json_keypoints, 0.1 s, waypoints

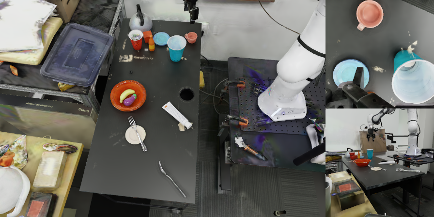R 427 -357 226, -1 0 -100, -35 94 0, 87. Camera 475 586 1064, 4 -45 -89, -100 -8 -1
{"arm": {"points": [428.1, -356.4, 346.3, 446.2, -407.0, 226.4, 408.4, -306.6, 226.3]}}

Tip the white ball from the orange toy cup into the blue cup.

{"done": true}
